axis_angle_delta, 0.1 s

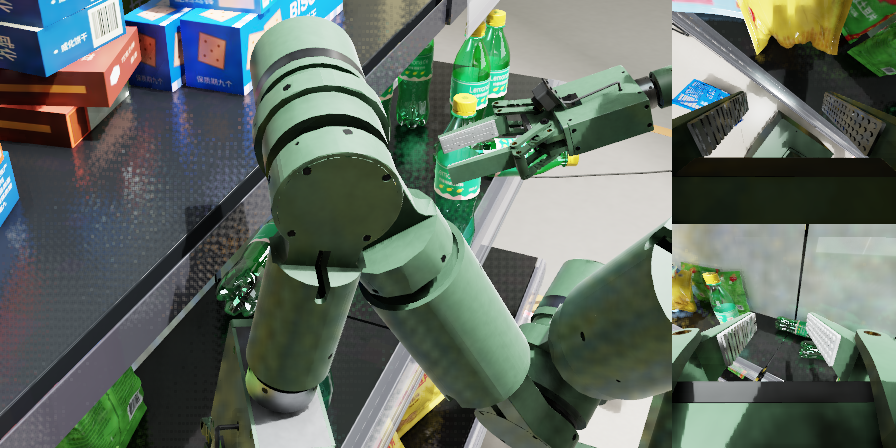R 344 -128 218, 85 40 -34, 43 -90 1, 62. L 335 422 170, 24 -1 -97, 60 -79 16, 85. Camera 131 705 685, 33 -77 -55, -92 -40 0

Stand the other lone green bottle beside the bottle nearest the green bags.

right position: -2.5 -7.6 1.0; rotation: 0.05 0.22 -0.98 9.2; gripper: 6.3
